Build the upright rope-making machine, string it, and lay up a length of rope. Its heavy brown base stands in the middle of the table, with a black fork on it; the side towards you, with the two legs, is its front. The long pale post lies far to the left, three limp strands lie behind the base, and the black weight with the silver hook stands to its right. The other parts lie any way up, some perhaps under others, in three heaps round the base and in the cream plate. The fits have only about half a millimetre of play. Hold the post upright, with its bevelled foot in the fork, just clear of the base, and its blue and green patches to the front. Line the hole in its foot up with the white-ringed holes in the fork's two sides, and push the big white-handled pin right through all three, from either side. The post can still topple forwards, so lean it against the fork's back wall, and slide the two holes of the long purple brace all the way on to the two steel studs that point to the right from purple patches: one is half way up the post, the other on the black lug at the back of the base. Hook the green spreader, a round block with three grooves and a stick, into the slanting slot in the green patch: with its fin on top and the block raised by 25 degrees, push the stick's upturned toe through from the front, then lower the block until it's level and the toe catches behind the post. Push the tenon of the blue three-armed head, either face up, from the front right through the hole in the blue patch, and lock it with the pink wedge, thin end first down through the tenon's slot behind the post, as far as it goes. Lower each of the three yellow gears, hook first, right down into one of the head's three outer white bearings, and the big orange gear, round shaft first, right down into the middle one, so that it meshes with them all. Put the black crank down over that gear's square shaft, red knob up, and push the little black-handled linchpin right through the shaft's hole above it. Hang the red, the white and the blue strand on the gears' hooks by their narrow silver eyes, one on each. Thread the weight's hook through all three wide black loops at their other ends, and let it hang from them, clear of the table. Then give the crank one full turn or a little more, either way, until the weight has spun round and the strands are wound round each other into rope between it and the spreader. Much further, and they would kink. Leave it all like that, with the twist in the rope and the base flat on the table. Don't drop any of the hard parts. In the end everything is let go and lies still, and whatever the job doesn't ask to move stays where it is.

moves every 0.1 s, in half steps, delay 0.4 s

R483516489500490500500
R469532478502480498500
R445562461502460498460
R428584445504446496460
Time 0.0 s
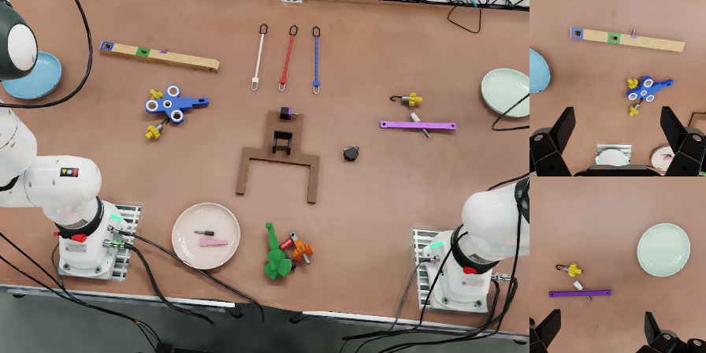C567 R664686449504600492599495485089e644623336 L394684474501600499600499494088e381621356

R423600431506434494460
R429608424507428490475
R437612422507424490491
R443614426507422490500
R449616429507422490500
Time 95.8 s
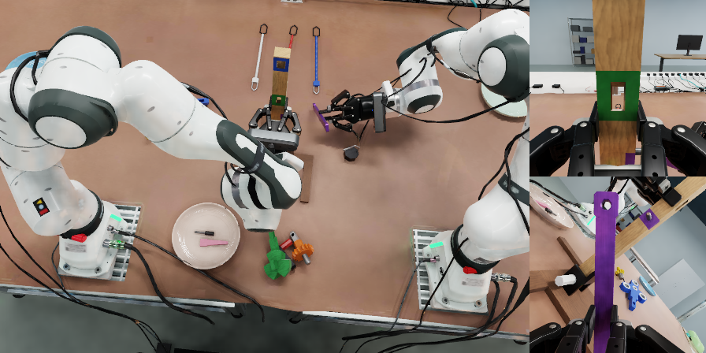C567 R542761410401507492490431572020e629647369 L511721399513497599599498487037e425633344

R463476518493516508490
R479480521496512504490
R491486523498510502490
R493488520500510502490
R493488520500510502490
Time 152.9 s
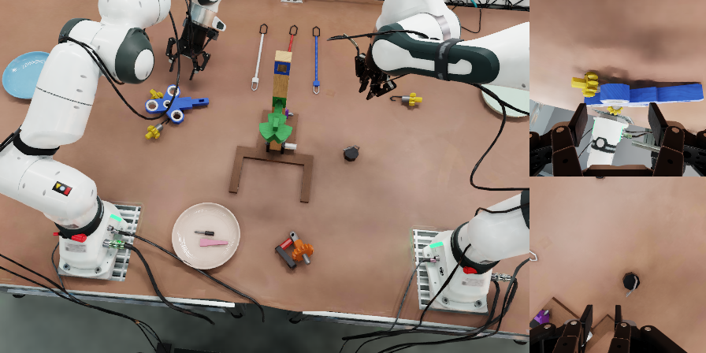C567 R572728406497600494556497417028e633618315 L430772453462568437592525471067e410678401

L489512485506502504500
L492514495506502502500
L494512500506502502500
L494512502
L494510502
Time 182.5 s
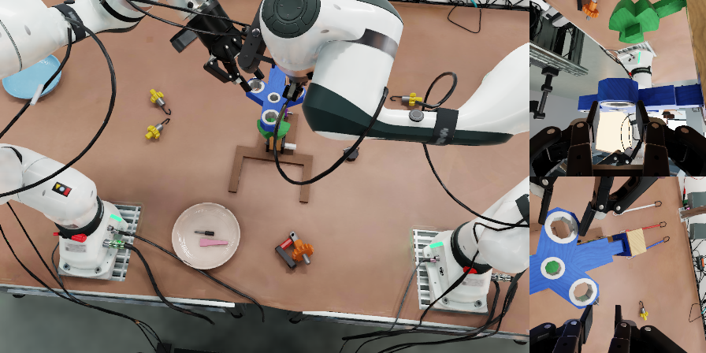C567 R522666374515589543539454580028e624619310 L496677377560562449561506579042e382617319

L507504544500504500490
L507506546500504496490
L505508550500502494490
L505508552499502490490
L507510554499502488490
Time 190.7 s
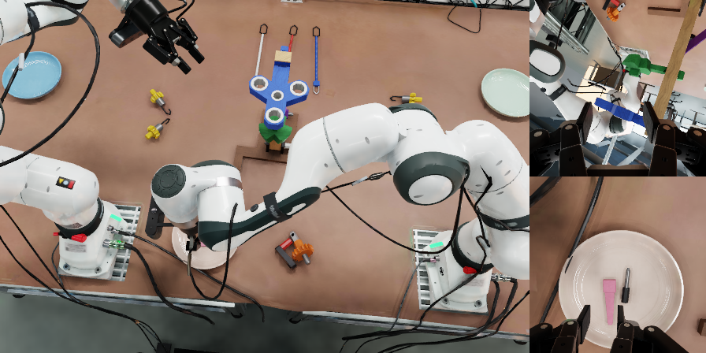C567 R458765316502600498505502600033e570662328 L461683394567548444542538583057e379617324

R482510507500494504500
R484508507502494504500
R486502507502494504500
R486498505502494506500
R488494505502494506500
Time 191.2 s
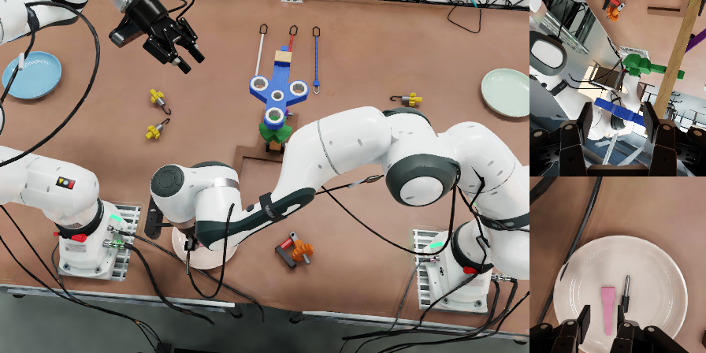C567 R456768317502600497504503600033e569665329 L461683394567548444542538583057e379617324

R488492505502494506500
R490492505502494504500
R490492505502494504500
R492492505502494504500
R494494502
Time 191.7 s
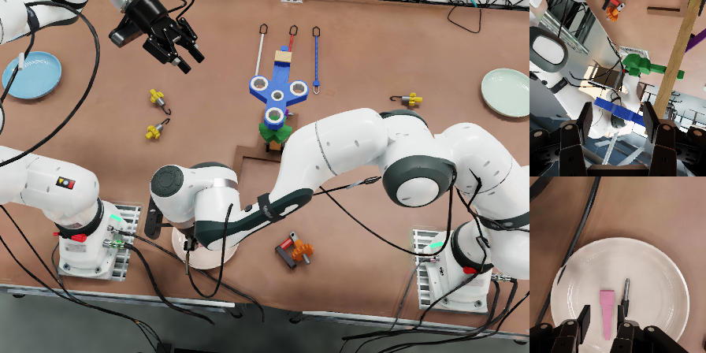C567 R455770317502600496504504600033e568666329 L461683394567548444542538583057e379617324

R498496500
hold
R502498498
R502498498
R502498498
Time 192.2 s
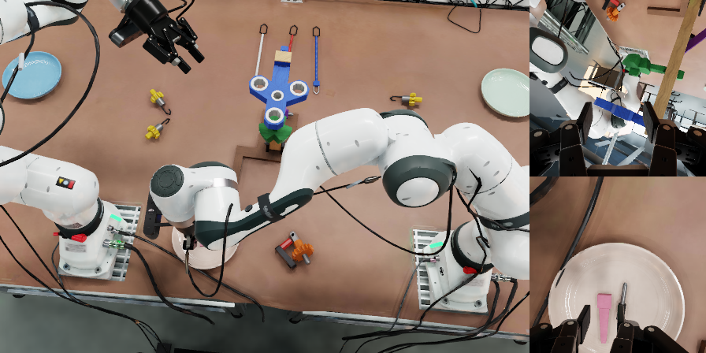C567 R454769318500600497501503600033e568666329 L461683394567548444542538583057e379617324

R502498498
R502498500
R504498500
hold
hold
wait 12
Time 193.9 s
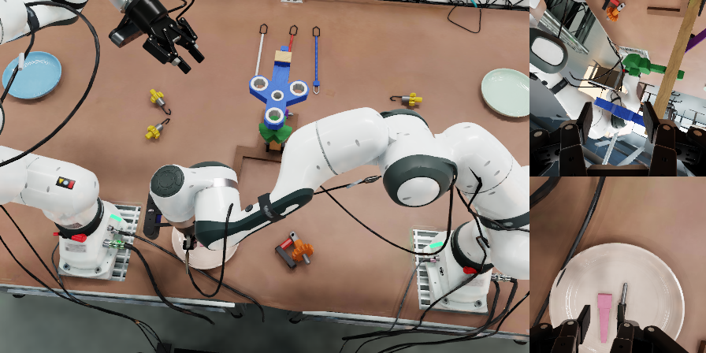C567 R454769318500600497501503600033e568666329 L461683394567548444542538583057e379617324

hold
R498506498
R500512496502500500500
R500518496
R498522494504502498500
R495524492
R493526492
R493528490504502498500
R492530493
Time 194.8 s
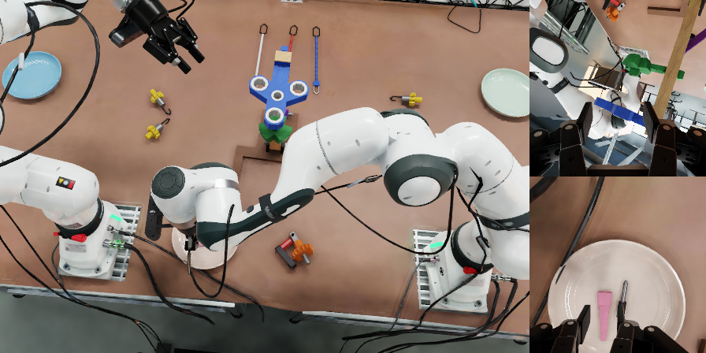C567 R455770317501600498500502600033e569666329 L461683394567548444542538583057e379617324

R492532495
R490532497
R488532499
R488534499
R486534499504502502500
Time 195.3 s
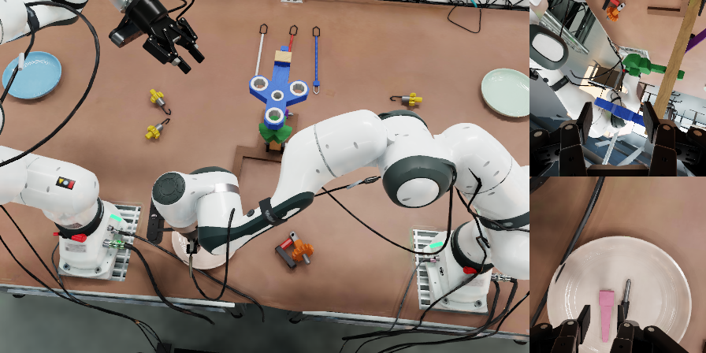C567 R456772316502600499500501600033e568667329 L461683394567548444542538583057e379617324

R486534499
R486534499
R488532499
R488532499
R488532501
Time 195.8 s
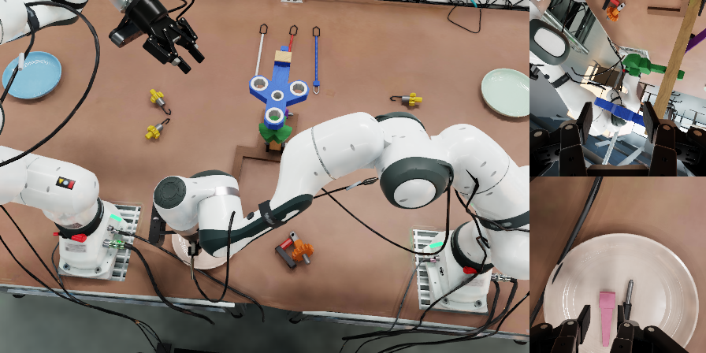C567 R457776316503600500500500600033e567668329 L461683394567548444542538583057e379617324

R488534501
R488536501
R488536501
R486530501
R486530501
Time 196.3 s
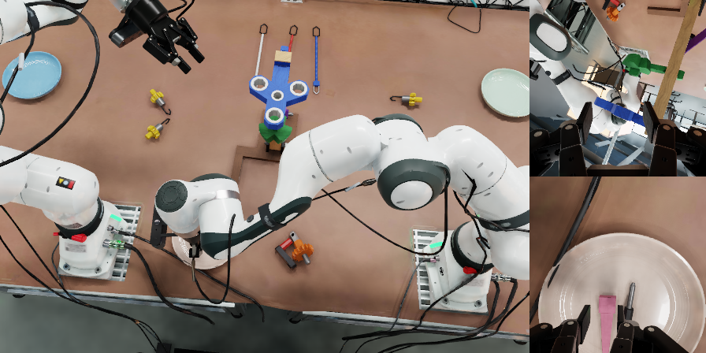C567 R457779315502600500499500600033e567670328 L461683394567548444542538583057e379617324

R486530501
R486528501
R486528501
R486528501
R484526503
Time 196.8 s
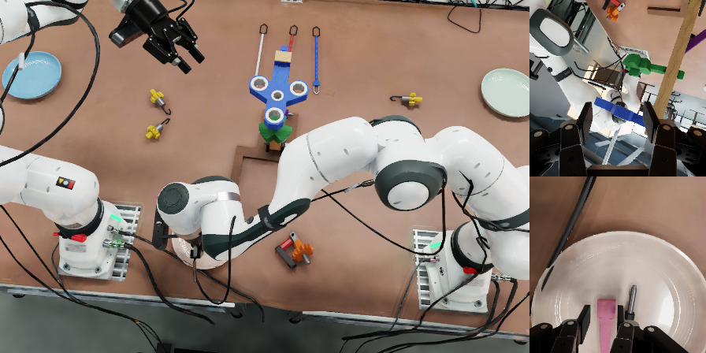C567 R457783315503600500499500600033e566671329 L461683394567548444542538583057e379617324

R484526503
R484522503
R484520501
R484518501
R484516501
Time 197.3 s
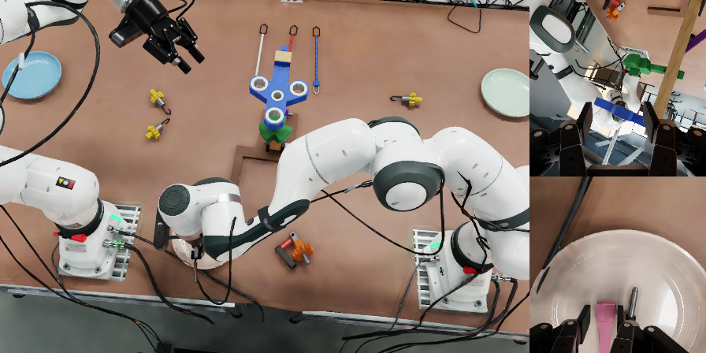C567 R457785315503600500499500600033e566672329 L461683394567548444542538583057e379617324

R484516501
R484516503
R484514501
R486510501
R490506501
R496504502
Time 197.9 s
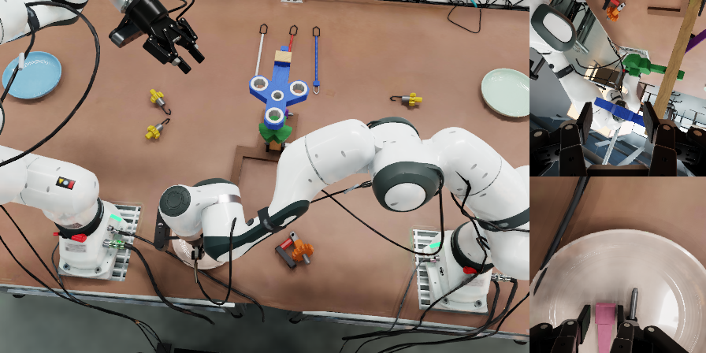C567 R457786315502600500500500600033e565673328 L461683394567548444542538583057e379617325

R502504502
R504504502
R506504502
R506504502
R506504502
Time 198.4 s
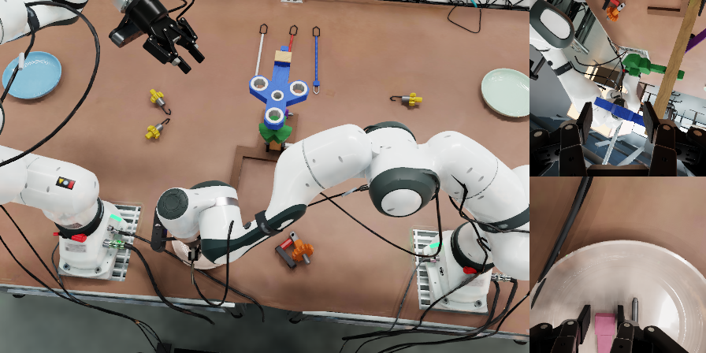C567 R455787315501600501501499600033e564675327 L461683394567548444542538583057e379617325

R506504502
R506504502
R506504502502500496468
R506504502502500496468
R506504502500500496470
R504506502500500498479
R504506502500500498479
R504506502500500498479
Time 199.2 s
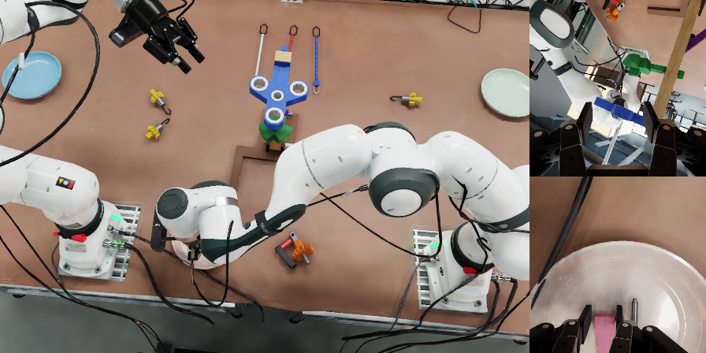C567 R455787315502600501501499600022e564675327 L461683394567548444542538583057e379617325

R504506502
R504506502
R504506502
R504506502
R504492502
R504478502
R504458502
R504440502
R502424498
R504414496
R505426492
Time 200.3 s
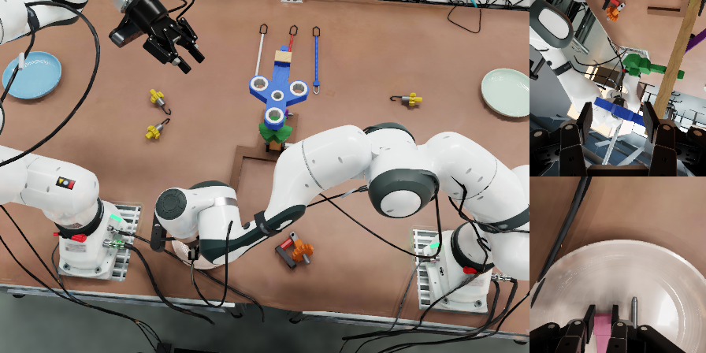C567 R455786316502600502501498600022e564675327 L461683394567548444542538583057e379617325

R509444491
R511462491
R511472491
R511474491
R511474491
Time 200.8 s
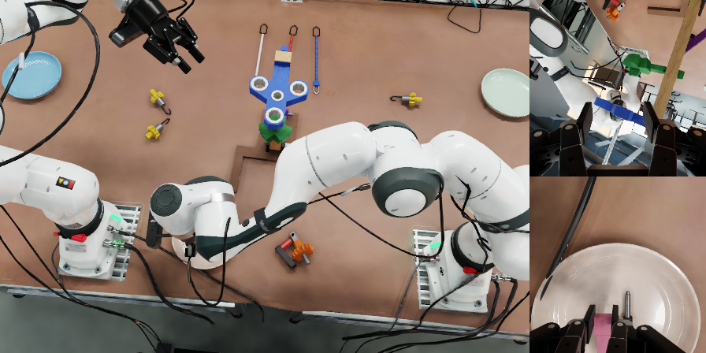C567 R454778317502600503501497600022e565673326 L461683394567548444542538583057e379617325

R511476491
R512480493
R512488493
R510496495
R506500496
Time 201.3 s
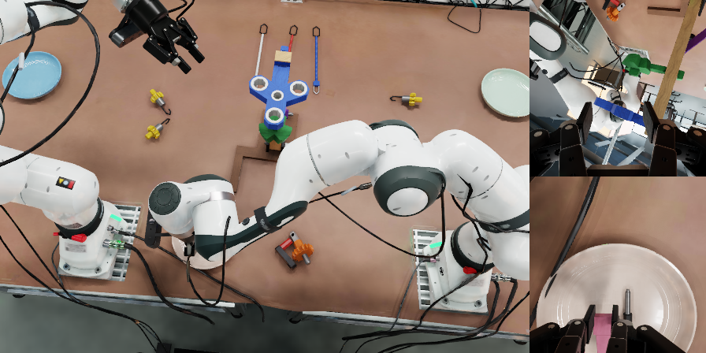C567 R454776316502600502501497600022e566671326 L461683394567548444542538583057e379617325

R502504498
R498504498
R494502500
R494502500
R494502500
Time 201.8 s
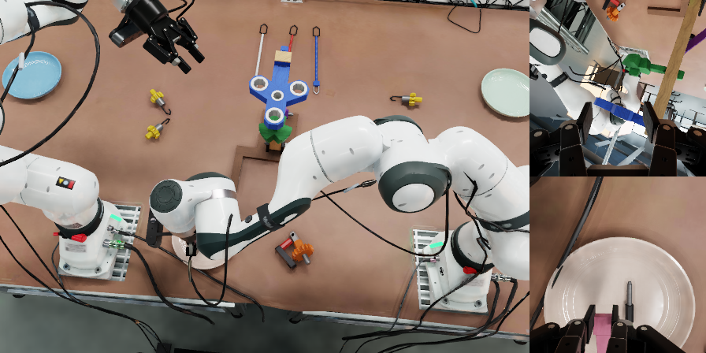C567 R456774315503600502501498600022e567669327 L461683394567548444542538583057e379617325

R492502501
R492502503
R492502503
R494502502
R494502500
R496502500
R496502500
R496502500
hold
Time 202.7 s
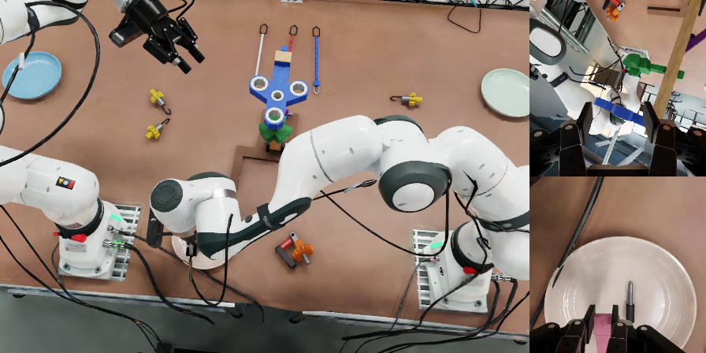C567 R456775315503600501501499600022e567669327 L461683394567548444542538583057e379617325

hold
R498502498
R498504498
hold
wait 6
R506474506500500504490
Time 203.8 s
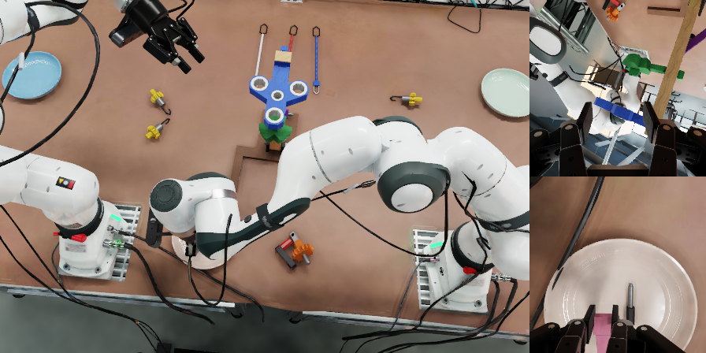C567 R455775315503600501501499600022e567669327 L461683394567548444542538583057e379617325

R513450509501500508490
R521408517501502514490
R537374522501502518490
R556348526501502522490
R568338530502504526490
R578342533504504528490
R582350535504504530490
R583358539504504532490
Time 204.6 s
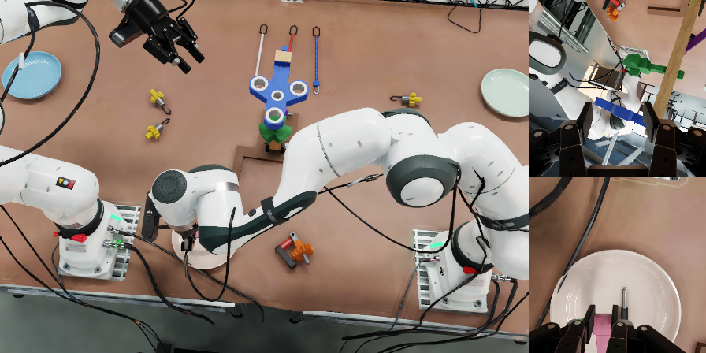C567 R452764318494600501501499600022e571662329 L461683394567548444542538583057e379617325

R581364541504504534490
R579368547506504536490
R579370551506506538490
R578374555509506540490
R578376559511506541490
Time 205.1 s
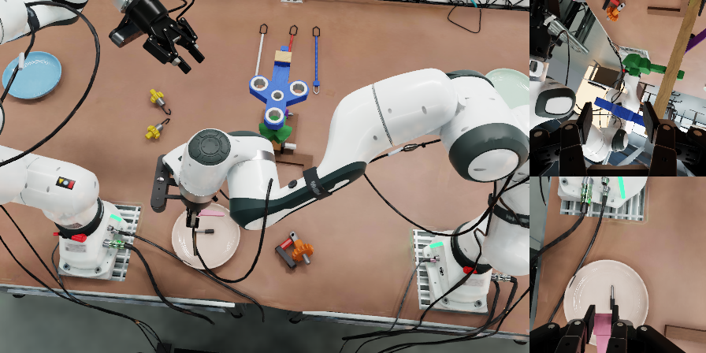C567 R457731325470595500504501600022e592638330 L461683394567548444542538583057e379617325

R576382565513508543490
R577386569513510543490
R575392575515512543490
R571392578515512545490
R568394584515512545490
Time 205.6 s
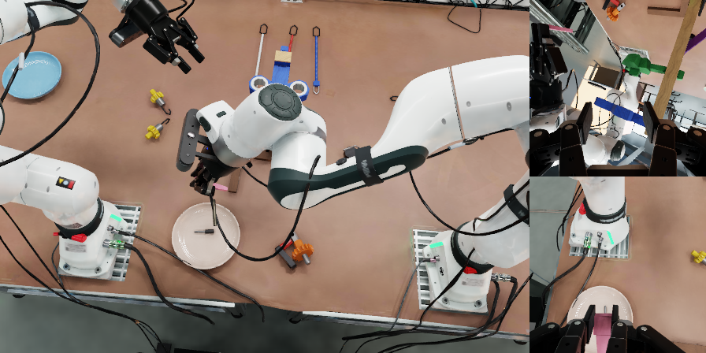C567 R462705334446584499505505600022e611624323 L461683394567548444542538583057e379617325

R563394582513512545490
R559398582509512546490
R555406579507510546490
R542436555506508532490
R538432560506506534490
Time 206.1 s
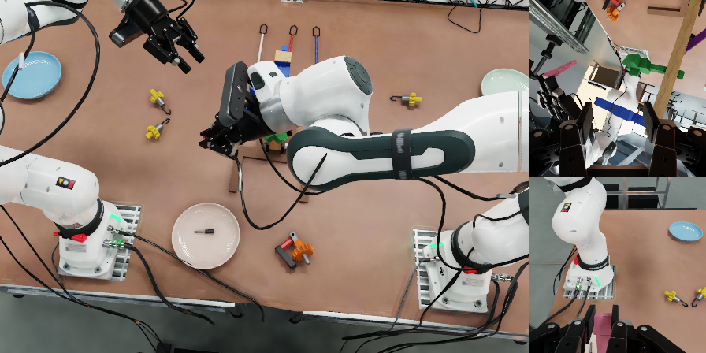C567 R469681347421561504508505600022e625619305 L461683394567548444542538583057e379617325

R536422564504506538490
R541408580503504546490
R548398593503504550490
R557400605503504546490
R565408610503506540490
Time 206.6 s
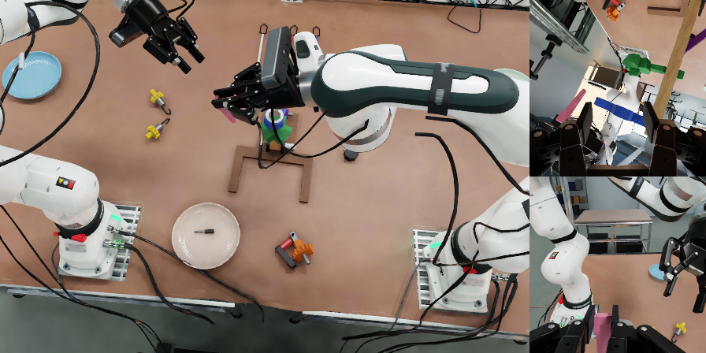C567 R476665361408537510513505599022e632618303 L461683394567548444542538583057e379617325

R566430598502504524490
R566452584501502512490
R563466570
R547482541
R553496539
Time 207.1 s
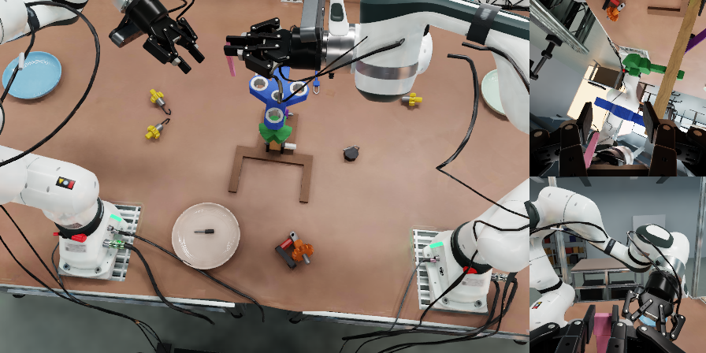C567 R483646380401508513514508599022e635617303 L461683394567548444542538583057e379617325

R561506542
R565512544498498494490
R577528543498498494490
R580542533498498494490
R569546514497496492490
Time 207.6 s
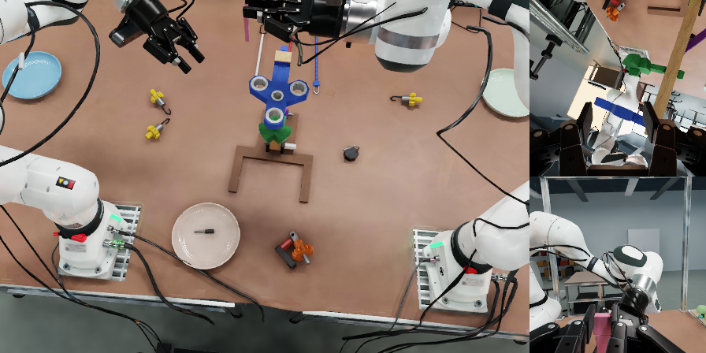C567 R492639394401502515515507599022e637617304 L461683394567548444542538583057e379617325

R562552500497496492490
R555554488499496492490
R551554485499496492490
R547552485499496492490
R539548483499496492490
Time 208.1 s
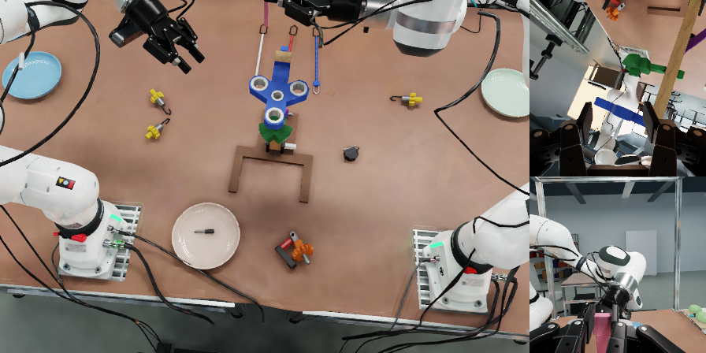C567 R502641405401501516516508598022e639617305 L461683394567548444542538583057e379617325

R531544482501496492490
R525542478502496494490
R521540479502496494490
R521540481
R521538483
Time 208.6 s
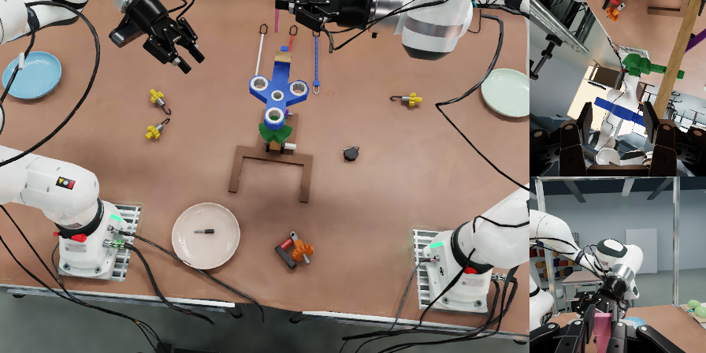C567 R507646405401502515515508598022e640617304 L461683394567548444542538583057e379617325

R521532485
R519526487
R519520489
R519516489
R519516489
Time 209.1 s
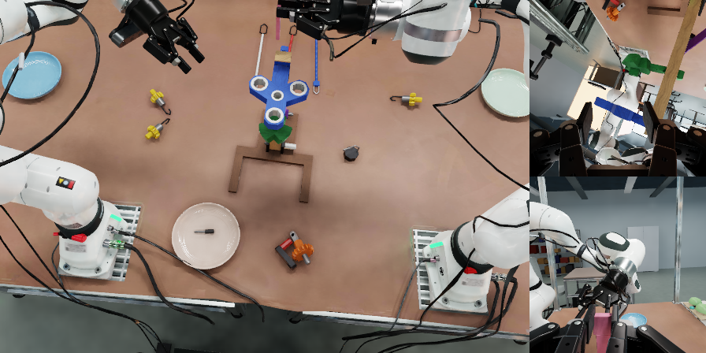C567 R507650404401503514514507599022e640617304 L461683394567548444542538583057e379617325

R519516489
R517514489
R513508489
R507502492
R502500494
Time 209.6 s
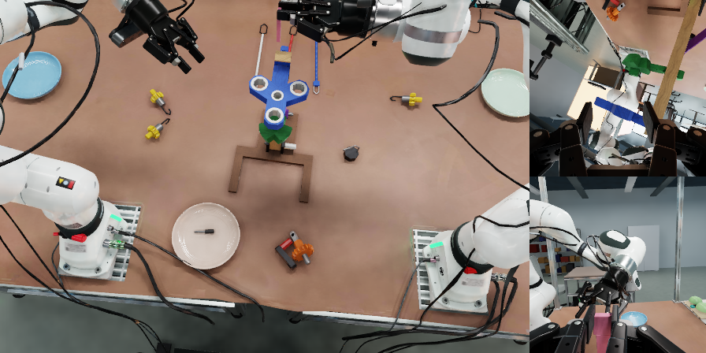C567 R508652404401503514514507599022e640617304 L461683394567548444542538583057e379617325

R498500496
R496502498
R496504500
R496504502
R496504504
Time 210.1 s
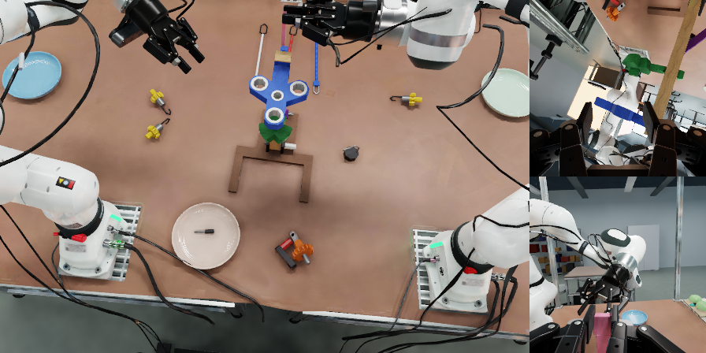C567 R510653403401503514514507599022e641617302 L461683394567548444542538583057e379617325

R498504504
R498504504
R496502504
R496502504
R496502502
R496502504
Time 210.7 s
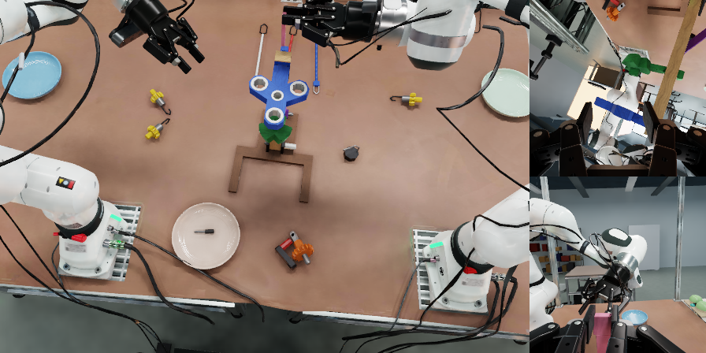C567 R510653402401504514514507599022e641617302 L461683394567548444542538583057e379617325

R496502504
R496500504
R496500502
R496498502
R496496502
R498496502
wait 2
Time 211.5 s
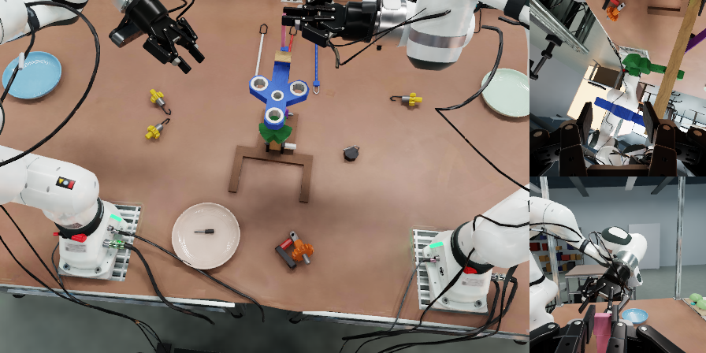C567 R510653402401504513514507599022e641617302 L461683394567548444542538583057e379617325

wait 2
R504506498
R508510493498500502490
R510512493
R511516491
R515518489498498504490
R513514489
R513512489
R514510493
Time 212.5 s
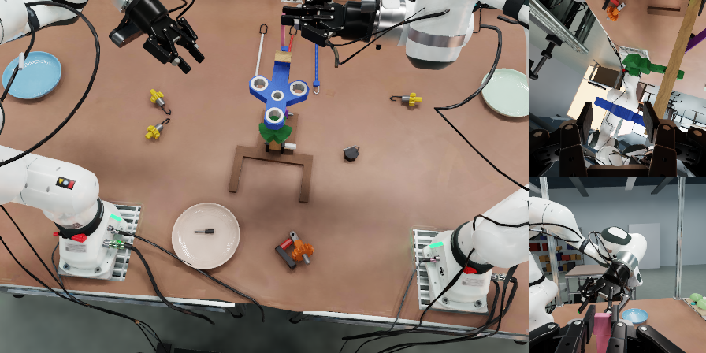C567 R510654402401505513514508599022e641617302 L461683394567548444542538583057e379617325

R512506493
R512502495
R512500495
R512498497
R512498497
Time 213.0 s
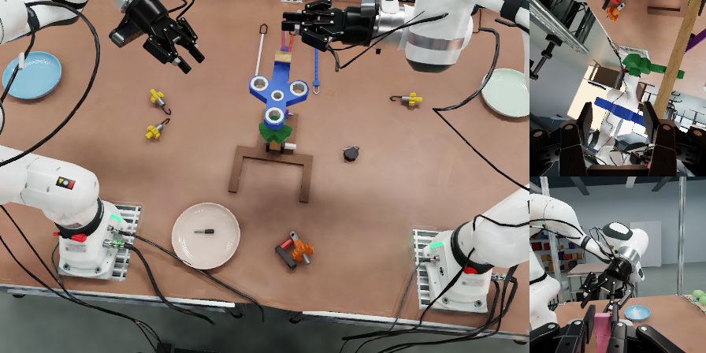C567 R510657401401505512513509599022e641617302 L461683394567548444542538583057e379617325

R512498497
R512498497
R508496497
R506494496
R504494496
R504494494
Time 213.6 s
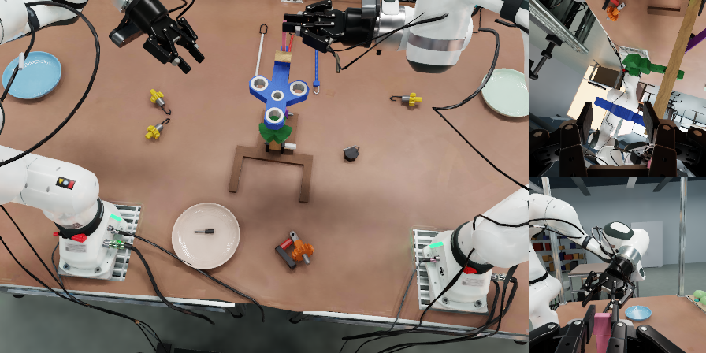C567 R511657401401504512512509599022e641617302 L461683394567548444542538583057e379617325

R502494494
R502496496
R500498496
hold
hold
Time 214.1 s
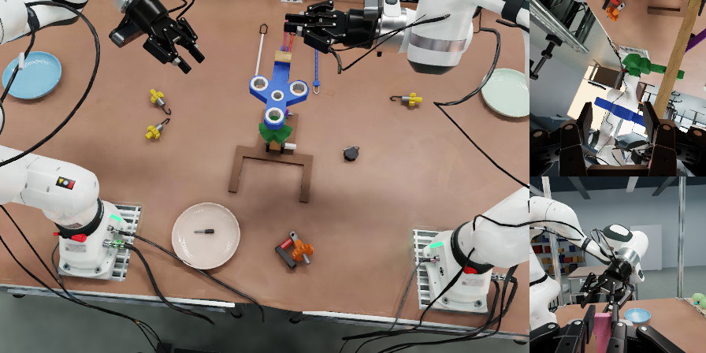C567 R511657402401503512513508599022e641617302 L461683394567548444542538583057e379617325

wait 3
R498498500
R498494502
R496494504
R494494506
R494494506
R494494506
R494494506
R494494506
R494494506
R496498504
R496502504
R496504504
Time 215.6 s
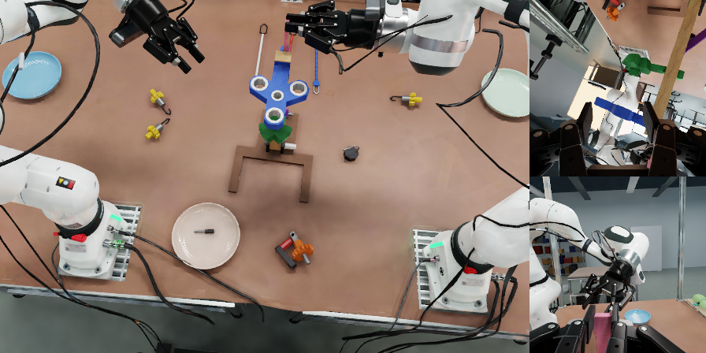C567 R512656401401502512512508599022e642618301 L461683394567548444542538583057e379617325

R496506504
R496506502
R496506502
R498504502
R498504502
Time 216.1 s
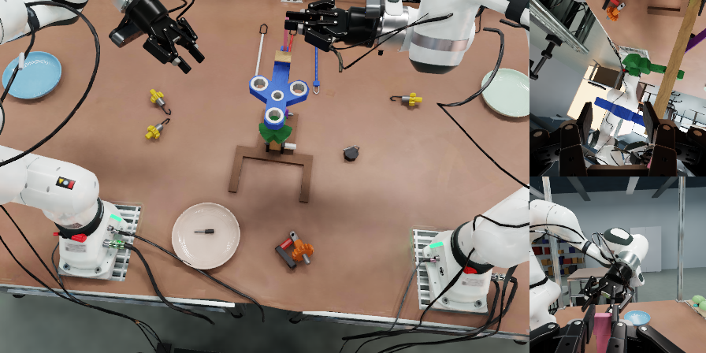C567 R511655401401502513513508599022e642618301 L461683394567548444542538583057e379617325

hold
hold
hold
hold
hold
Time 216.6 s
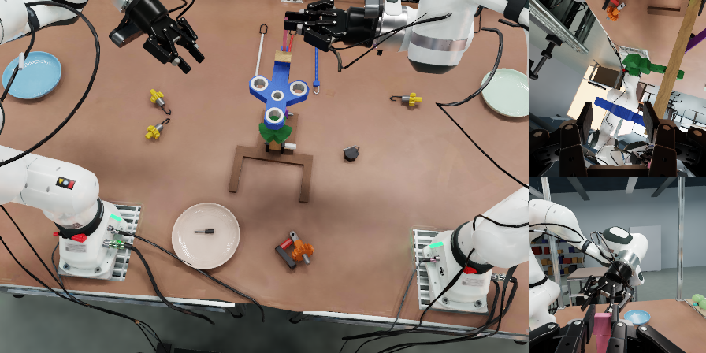C567 R511656402401502513513509599022e642617302 L461683394567548444542538583057e379617325

hold
R500500498502500498490
R502500498
R502500498
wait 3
R502500500
R502504500
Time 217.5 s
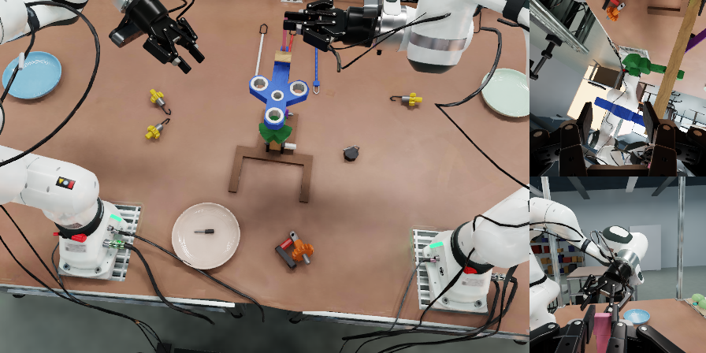C567 R511656402401503513513508599022e641617302 L461683394567548444542538583057e379617325

R502506500
R502508500
R502510500
R502512498
R502514498
R502518498
R502516498
R502514500
R502512500
R500510500
R500510500
R500510500
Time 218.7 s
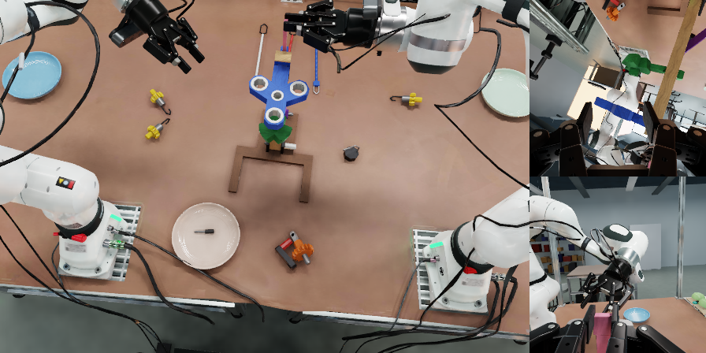C567 R511657401401504513513508599022e641617302 L461683394567548444542538583057e379617325

R500510500
R500506500
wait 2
R500496500
R500496502
R502496502
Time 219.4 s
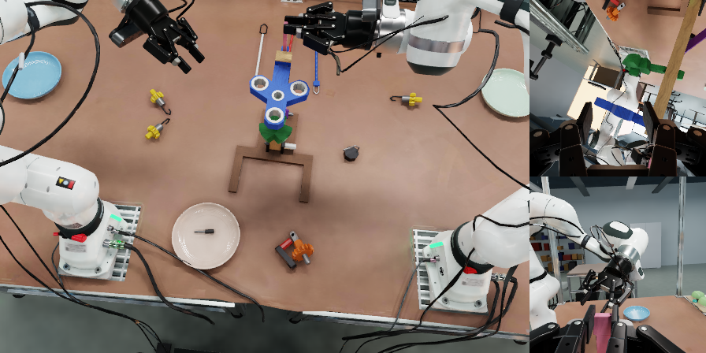C567 R511659401401505513513508599022e641617302 L461683394567548444542538583057e379617325

R502496502
R502496502
hold
hold
hold
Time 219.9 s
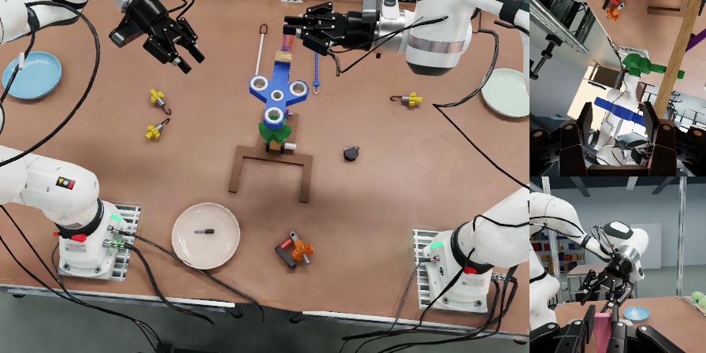C567 R511659401401504513513508599022e641617302 L461683394567548444542538583057e379617325

hold
R500502500
R500512498
R500520498
R500530498
R500534498
R498534498
R498534498
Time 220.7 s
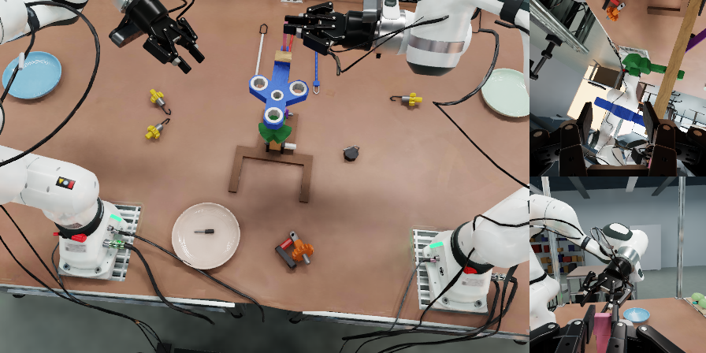C567 R511658401401503513513508599022e641617302 L461683394567548444542538583057e379617325

R498536498
R500540498
R500542498
R500544498
R500544498
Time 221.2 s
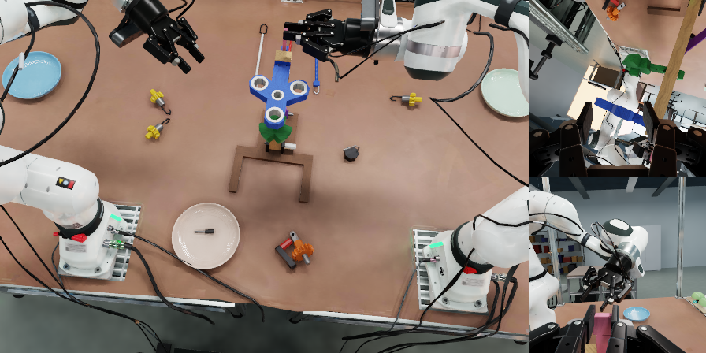C567 R511663401401502513513508599022e640617304 L461683394567548444542538583057e379617325

R500544496
R500550496
R500554496
R500560496
R500568494500498494490
